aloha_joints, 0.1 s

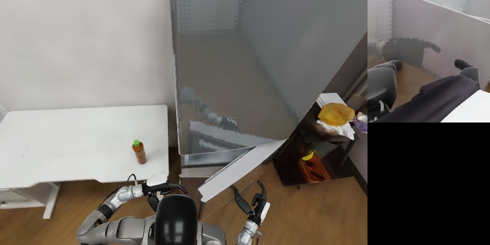R joints 39 -24 -25 -1 21 -31 -7, 239 -337 176, 93 34 9, 32 -92 20, 101, tips -2 50 197, 2 171 199, -6 101 122, -28 105 122, -47 110 119. L joints 7 62 -22 -22 -21 -43 -25, 135 4 242, -48 -82 -31, 65 -57 50, 101, tips 19 48 197, 23 168 201, 23 99 124, 44 101 121, 65 103 122. Camera -104 -36 1087, 62 3 -78, 6 -100 1
[0.120, 1.074, -0.377, -0.386, -0.368, -0.743, -0.437, 1.00, 0.019, 0.048, 0.197, 0.023, 0.168, 0.201, 0.023, 0.099, 0.124, 0.044, 0.101, 0.121, 0.065, 0.103, 0.122, 0.683, -0.413, -0.444, -0.017, 0.364, -0.546, -0.118, 1.00, -0.002, 0.050, 0.197, 0.002, 0.171, 0.199, -0.006, 0.101, 0.122, -0.028, 0.105, 0.122, -0.047, 0.110, 0.119]

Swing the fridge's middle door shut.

[0.222, 1.177, -0.306, -0.372, -0.554, -0.714, -0.400, 1.00, 0.019, 0.048, 0.197, 0.023, 0.168, 0.201, 0.023, 0.099, 0.124, 0.044, 0.101, 0.121, 0.065, 0.103, 0.122, 0.609, -0.403, -0.360, -0.044, 0.293, -0.546, -0.118, 1.00, -0.002, 0.050, 0.197, 0.002, 0.171, 0.199, -0.006, 0.101, 0.122, -0.028, 0.105, 0.122, -0.047, 0.110, 0.119]
